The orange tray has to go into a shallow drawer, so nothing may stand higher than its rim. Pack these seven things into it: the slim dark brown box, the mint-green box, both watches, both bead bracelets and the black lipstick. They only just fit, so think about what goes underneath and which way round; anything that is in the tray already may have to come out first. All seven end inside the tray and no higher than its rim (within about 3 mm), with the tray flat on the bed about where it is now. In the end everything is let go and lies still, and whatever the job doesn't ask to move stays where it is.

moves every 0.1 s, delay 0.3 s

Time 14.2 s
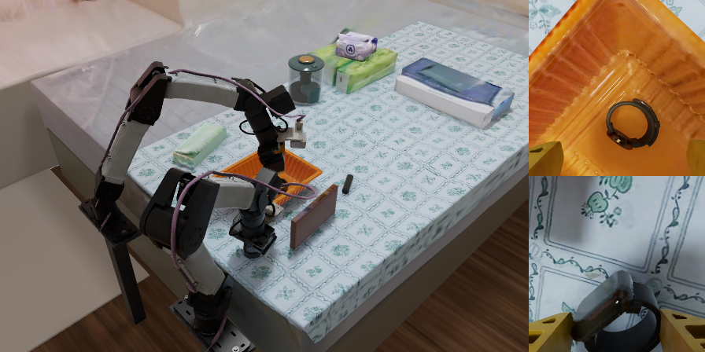C539 R493726462499595530583518447048 L513710524539592500496502400070

R501499503 L499507496
R501498503 L499507496
R501499503 L498507496
R501498504 L499507496
R501498504 L499507496
R501498504 L499507496
R501499503 L499507496
R501498504 L499506496
R501498503 L499505496
R501498504 L499504497
R501498504 L498502497
R501498503 L498502497
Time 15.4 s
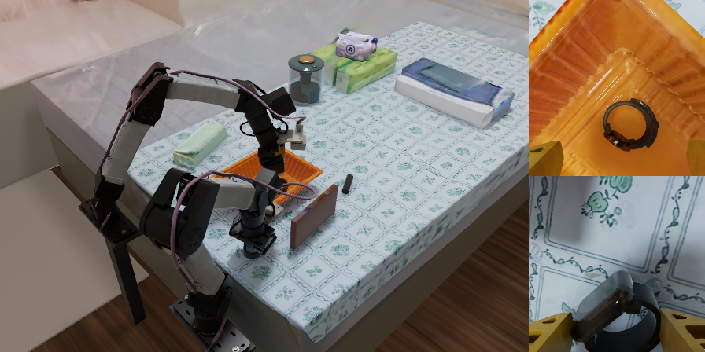C539 R493726462499595531583518447048 L513711523537593500496501400070

R501498503 L498502498
R501498504 L499502498
R501499503 L499502498
R501499504502499499515 L498507497499508501500
R501498504502499499515 L498513496499515501500
R501498503502499499513 L498521496499520501500
L497526495500523501500
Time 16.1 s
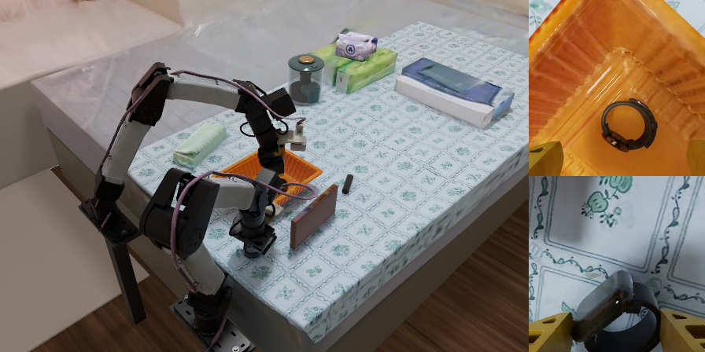C539 R493726462499595531583518447049 L513711523537593499494501400070

R499487499502500499500 L497530498500518500500
R499474499503500498500 L498530500500512499500
R499460499506500497500 L500524502500507498500
R500450500507500497500 L502517503500504498500
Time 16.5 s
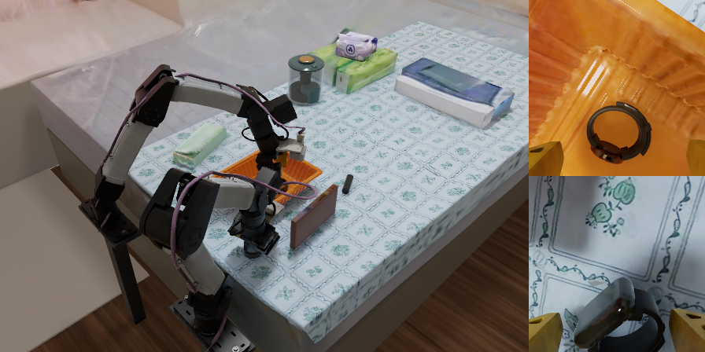C539 R494725463500594533584518448062 L512719521534593491475500403070

R499447499507500497500 L503512504499502498500
R497464496 L503507504
R498466494502500499500 L501505503
R499464494501500499500 L499503502
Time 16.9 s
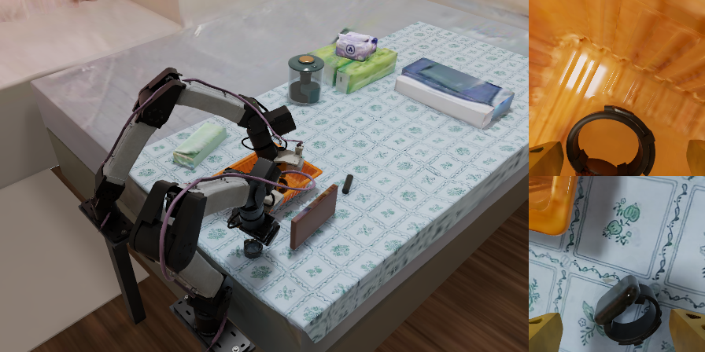C539 R495712465505591542585519450062 L512725520534593490469501405070

R502453497504501498500 L498502502
R513456504504502496500 L498502502
R523466508501503496500 L497503502
R529476510497503496500 L497502502
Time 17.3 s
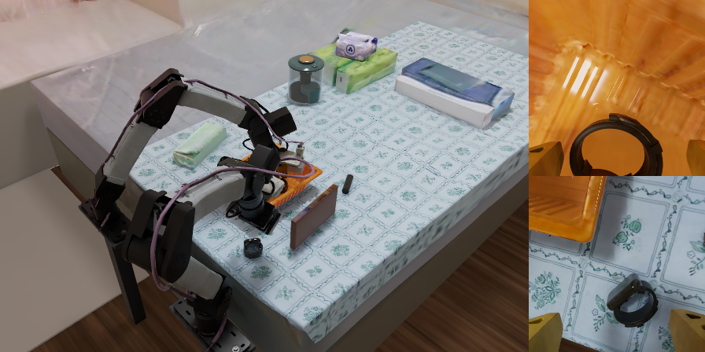C539 R495702465507589545585519450062 L513726521535593489469501405070

R534484513495503496500 L497503502
R537487514495504495500 L498502502
R540489514495505494500 L498502502
R528491508496503495500 L497502502
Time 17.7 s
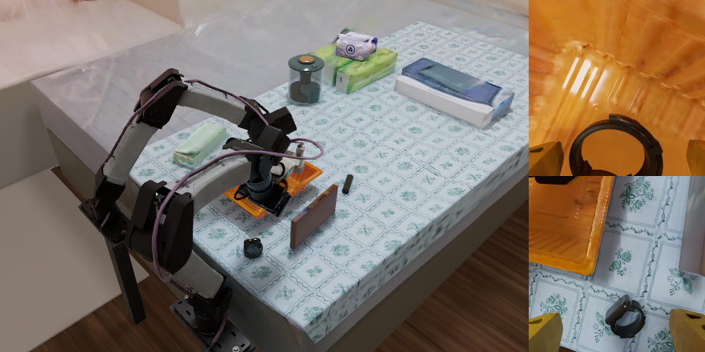C539 R504694470511588546583517448062 L513726521535593489469501405070

R529490510497503494500 L497502502
R533488513497504493500 L498502502
R539488516497505493500 L498502502
R532490511497504494500 L498502502
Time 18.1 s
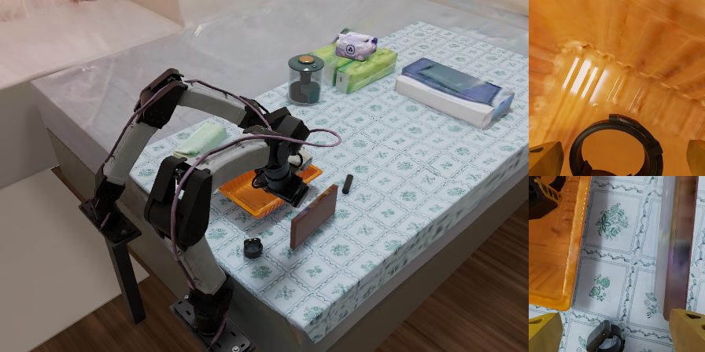C539 R514694474514590541582512444062 L513726521535593489469501405070

R527490508497504494500 L498502502
R523489508498503494500 L498502502
R523489508498503495500 L498502502
R520491506498503496500 L498502502
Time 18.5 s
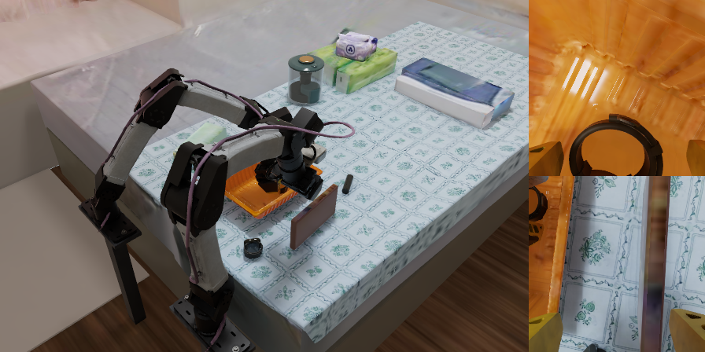C539 R523693479519591538580508441062 L513726521535593489469501405070

R517491504498503496500 L498501500
R514492502498502496500
R512492502498502497500
R512492501498502497500
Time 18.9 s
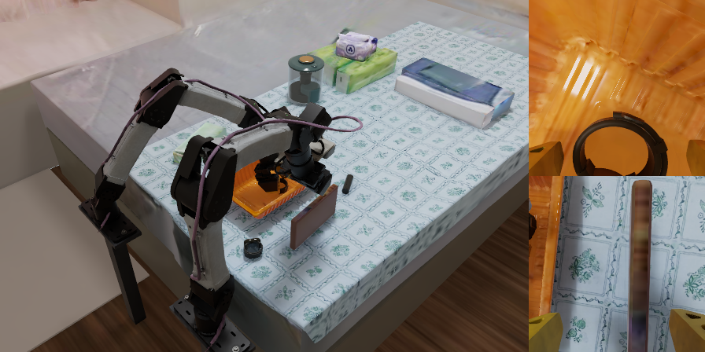C539 R529692482522590536579505439062 L513727521535593488469500405070

R512492502498502497500
R511493501497502497500
R508493499497502498500
R505494498498502498500
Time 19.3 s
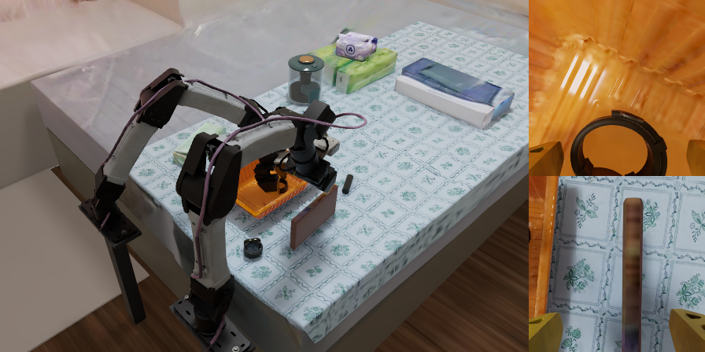C539 R532692483524590536579503438062 L512727521535593488469499405070

R503494496
R503494496
R502494496
R502494496
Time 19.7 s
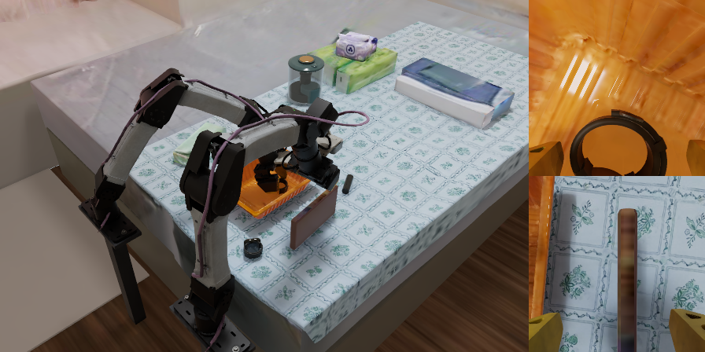C539 R533692484525590535578502438062 L512727521535593488469499405070

R502494497
R502494497
R502494497
R502494497
R502494497
R502494497
R501495498
R500498498
R500498498
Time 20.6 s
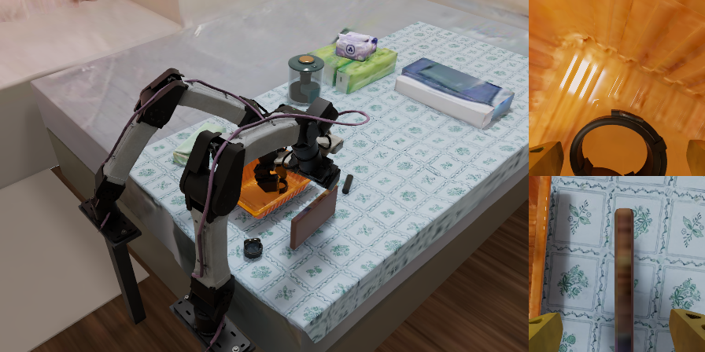C539 R534691484526590534578501437062 L512727521535593488469499405070

R500498499
hold
R500498499
hold
R500498500
R500498500
R500498500
R500498500
R500498500
R500498500
L500500500501500500460
L500500500501500500460
L500499501500500500460
